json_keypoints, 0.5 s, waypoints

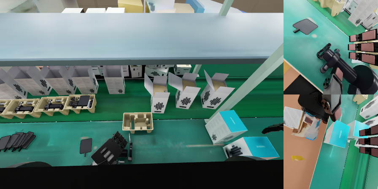R 235 -689 323, 26 85 -46, 77 -47 -44, 100, tips -35 87 164, 25 194 214, 20 220 190, 21 239 159. L 315 156 69, -2 -71 -70, -100 -4 7, 73, tips -27 -96 158, -13 -172 181, -20 -195 157, -18 -214 128. Base. Camera 114 -1 938, 61 -2 -79, -3 -100 1
{"right": {"points": [204.0, -791.5, 377.8, 188.9, -661.3, 349.1, 281.0, -717.5, 296.6], "thumb": [-34.8, 87.1, 163.8], "index": [25.1, 194.1, 214.3], "middle": [20.1, 220.0, 189.9], "ring": [21.0, 238.7, 158.9]}, "left": {"points": [316.7, 241.0, 153.7, 268.2, 153.9, 72.4, 360.9, 157.8, 66.1], "thumb": [-26.9, -96.5, 158.5], "index": [-12.6, -172.3, 181.2], "middle": [-20.1, -194.7, 156.7], "ring": [-18.4, -213.9, 128.3]}, "base": [0.0, 0.0, 0.000]}

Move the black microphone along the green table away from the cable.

{"right": {"points": [205.4, -790.9, 379.6, 189.9, -661.1, 349.5, 281.8, -717.4, 297.5], "thumb": [-36.0, 86.5, 163.9], "index": [24.3, 193.3, 213.6], "middle": [20.0, 219.9, 189.9], "ring": [20.7, 238.6, 158.8]}, "left": {"points": [316.7, 241.0, 143.7, 268.2, 154.0, 62.2, 360.8, 157.6, 56.3], "thumb": [-24.6, -97.9, 156.5], "index": [-12.5, -172.4, 181.3], "middle": [-19.7, -195.2, 157.0], "ring": [-18.3, -214.0, 128.4]}, "base": [0.0, 0.1, 0.001]}
